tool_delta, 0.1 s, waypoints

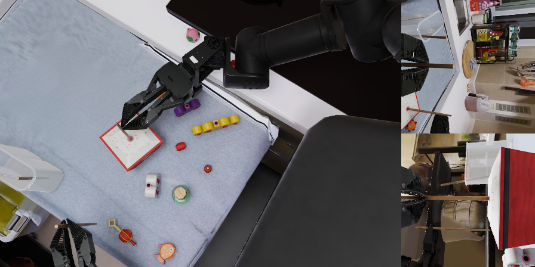R -160 726 187, -75 -1 -67, 67 1 -75, 4. L -244 667 -20, -36 18 92, 93 1 37, 5. Camera 926, 0 97 22, 100 0 0

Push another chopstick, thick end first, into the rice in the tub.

R504501498500501501526 L500500500499500500495
